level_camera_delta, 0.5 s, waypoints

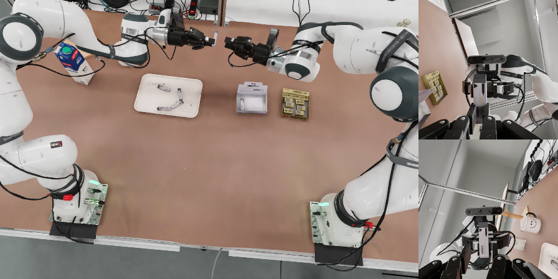R 89 782 766, -92 -1 39, 10 96 25, 34. L 23 787 771, 98 -1 -22, -6 -97 -25, 13. Camera 1085, 2 91 41, 100 -2 0

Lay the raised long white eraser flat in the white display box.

R495499507500499503501 L498501496500501501487
